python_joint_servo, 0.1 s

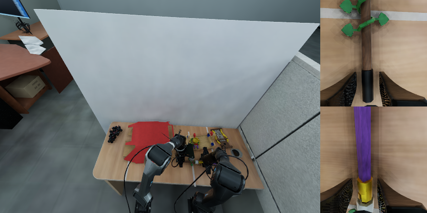R joints -24 91 -38 18 40 51, 244 -208 17, 15 16 -97, -99 -3 -16, 34. L joints -36 109 -64 -14 55 63, 239 -59 18, -18 -14 -97, -98 -2 18, 33. Camera -120 79 924, 69 3 -72, 8 -100 3
right.servo_j([-0.418, 1.596, -0.669, 0.321, 0.700, 0.883])
right.gripper.move(0.034)
left.servo_j([-0.630, 1.896, -1.111, -0.251, 0.962, 1.101])
left.gripper.move(0.033)

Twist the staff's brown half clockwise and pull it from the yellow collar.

right.gripper.move(0.007)
left.gripper.move(0.002)
